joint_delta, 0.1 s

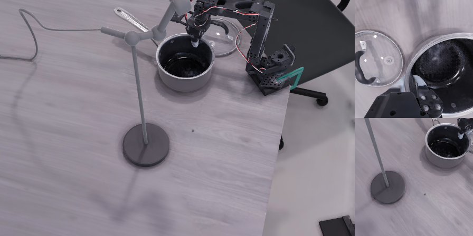R joints 48 -1 12 77 85, 131 -148 66, 2 -2 -100, 85 53 1, 9. Camera 529 541 990, -23 -46 -86, -90 44 0

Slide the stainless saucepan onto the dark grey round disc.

R442429585487435491
